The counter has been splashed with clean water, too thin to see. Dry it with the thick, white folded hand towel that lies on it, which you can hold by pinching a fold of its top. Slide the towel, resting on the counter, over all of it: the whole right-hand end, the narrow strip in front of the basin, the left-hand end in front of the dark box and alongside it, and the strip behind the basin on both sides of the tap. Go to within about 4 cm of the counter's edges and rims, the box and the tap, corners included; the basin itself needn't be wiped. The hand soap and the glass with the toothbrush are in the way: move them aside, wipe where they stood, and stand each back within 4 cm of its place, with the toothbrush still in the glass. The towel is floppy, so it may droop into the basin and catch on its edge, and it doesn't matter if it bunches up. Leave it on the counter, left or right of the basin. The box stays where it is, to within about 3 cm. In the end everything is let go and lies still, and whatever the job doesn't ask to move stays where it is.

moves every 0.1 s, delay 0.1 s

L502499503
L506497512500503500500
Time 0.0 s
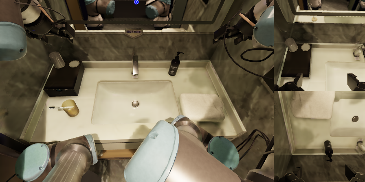C553 R593586376496587549400498496087 L430584370498586552600499504088

L514493526499506500500
L525490544499510500500
L540489563499514500500
L558492580498518500500
L578498595498522500500
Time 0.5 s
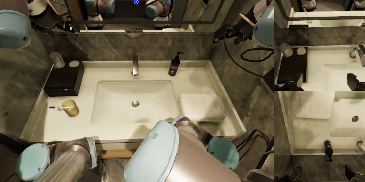C553 R593586376496587549400498496087 L435582379502586551600499497088

L567501577498518501500
L585510583498520501500
L606521587498521501500
L589519569499517501500
L614532573498520501500
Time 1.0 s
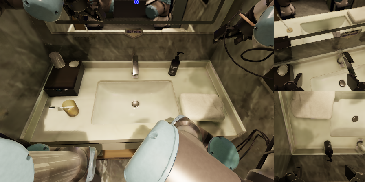C553 R593586376496587549400498496087 L458583405512587547597499477088

L588526552499515501500
L615540554498518501500
L589532539499513500500
L618548540499517501500
L592538529499513500500
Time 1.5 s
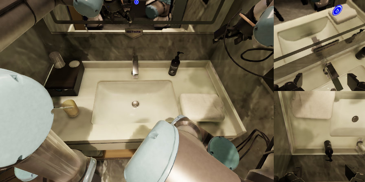C553 R593586376496587549400498496087 L489592421519588543592499460088

L620554527499516501500
L593543518499512501500
L617558514499515501500
L590545508499511501500
L610558502499514501500
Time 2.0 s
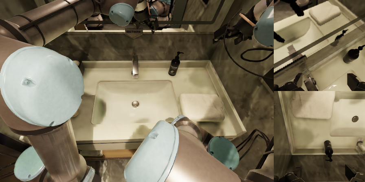C553 R593586376496587549400498496087 L520606428525589539585499447088

L619567495499515501500
L597555494499512501500
L597558488499512501500
L585553485500510501500
L570544486500508501500
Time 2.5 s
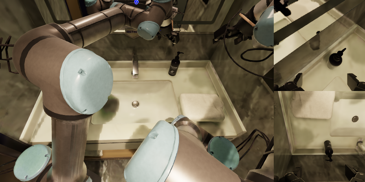C553 R593586376496587549400498496087 L551623427529590534577500436088

L549531489500506500500
L530519493500504500500
L516510496
L508505498
L505503499
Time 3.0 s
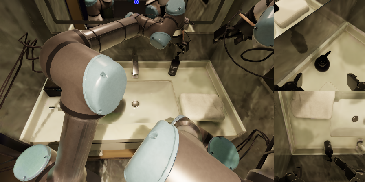C553 R593586376496587549400498496087 L565632424530590532573500431088

L503502500
L502501500
hold
hold
hold
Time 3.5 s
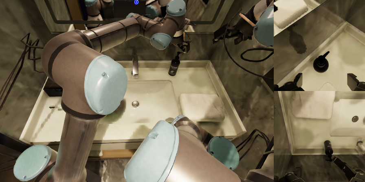C553 R593586376496587549400498496087 L566633424531590532572500431088

hold
L501505503500499500492
L503510505500499500492
L505515508500499500492
L506518509
L506520510
L505517508
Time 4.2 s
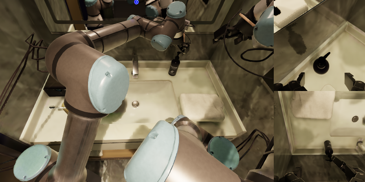C553 R593586376496587549400498496087 L567636425531590532573500431079

L505517509500500500491
L506518509500500500491
L506519510500500500491
L507520510
L507520510
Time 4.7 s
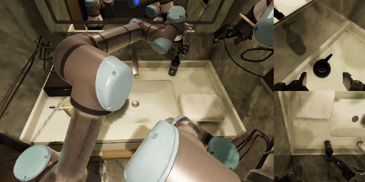C553 R593586376496587549400498496087 L569641428531590532573500431072

L506517509
L505516508
L505516506
L505515506
L505514505
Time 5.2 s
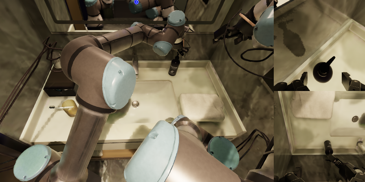C553 R593586376496587549400498496087 L571646430531590532573500431070

L504513505
L504512504
L503511504
L503510504
L503509503
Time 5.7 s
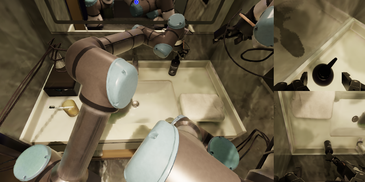C553 R593586376496587549400498496087 L572650432531590532573500431070

L502508503
L502508503
L502507502
L502506502
L502506502
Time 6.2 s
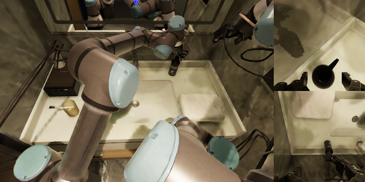C553 R593586376496587549400498496087 L573653433531590532573500431070

L501505502
L501505502
L501504502
L501504502
L501504501
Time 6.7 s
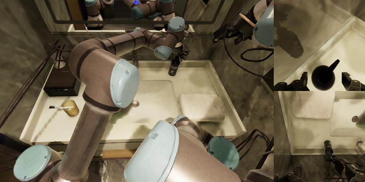C553 R593586376496587549400498496087 L573654433531590532573500431070

L501504501
L501504501
L501504501
L501504502
L501504502
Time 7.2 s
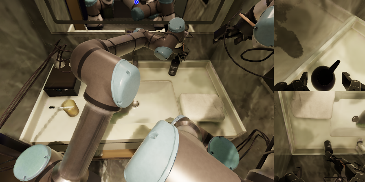C553 R593586376496587549400498496087 L574655433531590532573500431070

L500503502
L500502501500500500460
L500502501500500500460
L500501500500500500460
hold
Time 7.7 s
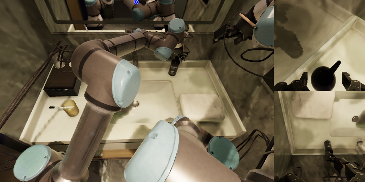C553 R593586376496587549400498496087 L574656434531590532573500431065

L499500500500500500460
L499500500500500500460
L499500500500500500470
L499500500500500501470
L499500500500500501472
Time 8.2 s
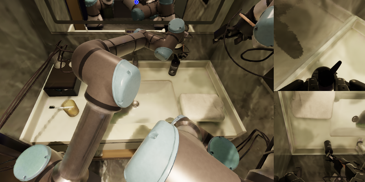C553 R593586376496587549400498496087 L574656434531590532573500431029

L499500500500500501472
L500500500500500500472
hold
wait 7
L500494498
L500488496
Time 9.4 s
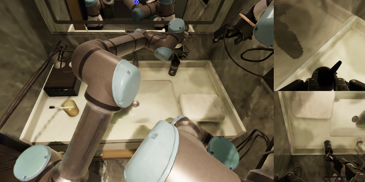C553 R593586376496587549400498496087 L574656434531590532573500431028

L500476492
L500464488
L501450483
L501440480
L501450484
L501463488
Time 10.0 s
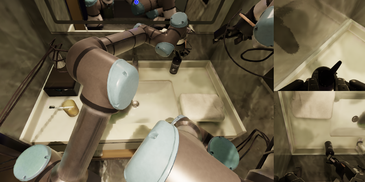C553 R593586376496587549400498496087 L574646430531590531573499431028

L500476493
L500486496
L500492499
L500497500
hold
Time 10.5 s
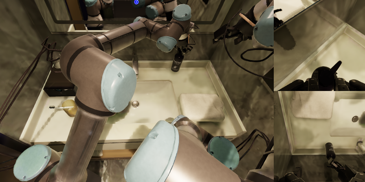C553 R593586376496587549400498496087 L574638427531590532573500431028

L500503502
L500504502
L500504502
L500504501
L500504501
L500503501
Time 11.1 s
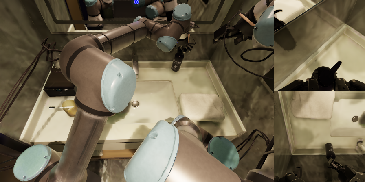C553 R593586376496587549400498496087 L574638427531589532573500431028

L500502500
hold
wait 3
L494492500
L476474502
L448447503
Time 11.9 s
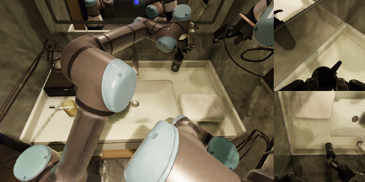C553 R593586376496587549400498496087 L574639428531590532573500431028

L416416500500500501490
L425426499
L403408491
L426430491
L403414479
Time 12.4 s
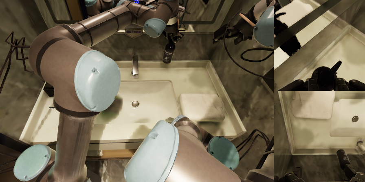C553 R593586376496587549400498496087 L554619428530590532573500431028

L425434482
L402419467
L424438472
L405426455
L395421439
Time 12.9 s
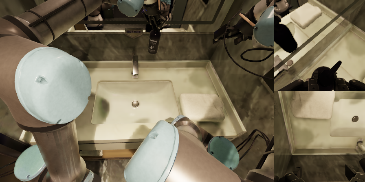C553 R593586376496587549400498496087 L528596422530590532573500431028

L414437447
L411437436
L419445432
L426453432
L442463442
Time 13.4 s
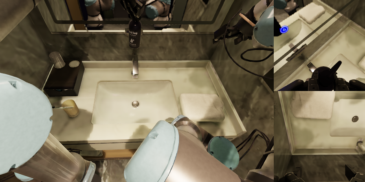C553 R593586376496587549400498496087 L500576406530590532573500431028

L461476459
L478487475
L489494486
L495497493
L497499497
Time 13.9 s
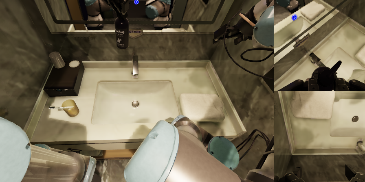C553 R593586376496587549400498496087 L488569394530590532573500431028

L498499498
hold
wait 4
R504512501498500500500
R515543502493501500500
R528589500485502499500
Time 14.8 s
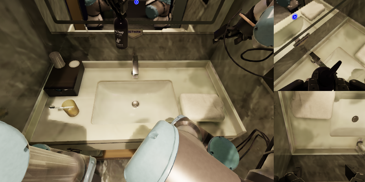C553 R593586376497587548400498497087 L488568394530590532573500431028

R537638492477503499500
R531622491479502499500
R529648477474502499500
R519611478481502499500
R514630463477501498500
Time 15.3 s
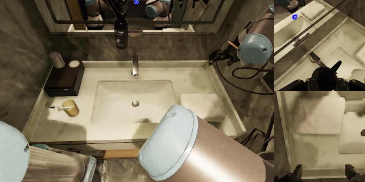C553 R602619374498595530400498499087 L488568394530590532573500431028

R508598469482501499500
R504611456479500498500
R499609450479500498500
R497595452481499498500
R496569462486499499500
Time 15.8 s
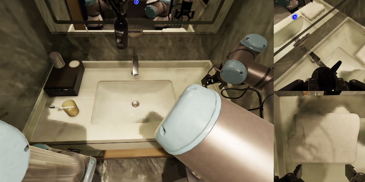C553 R605653364499600510400499500087 L488569394530590532573500431028

R496542475491499499500
R497522486495500500500
R498511493
R499505497
R500503498
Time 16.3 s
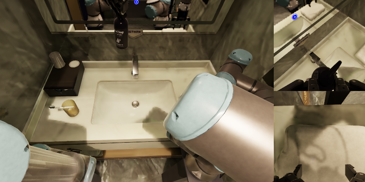C553 R604666356500600500400500500087 L488568394530590532573500431028

hold
hold
hold
hold
hold
R500503500500499500479
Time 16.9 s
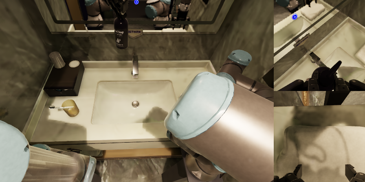C553 R604667356500600499400500500087 L488568394530590532573500431028

R500507500500499500479
R500510499500499500479
R500512499
R500513498500499500492
R501512498
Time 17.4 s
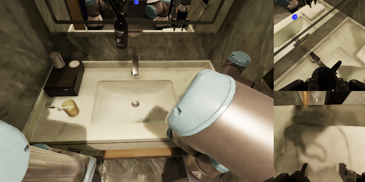C553 R604669356500600499400500500066 L488568394530590532573500431028

R501511498
R500510499
R500509499
R500508500
R500508500
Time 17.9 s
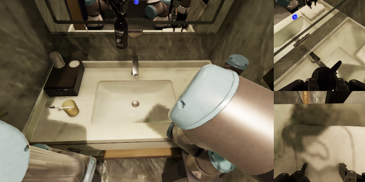C553 R604672355500600500400500499066 L488568394530590532573500431028

R500507500
R500506500
R500506500
R500505500
R500505500
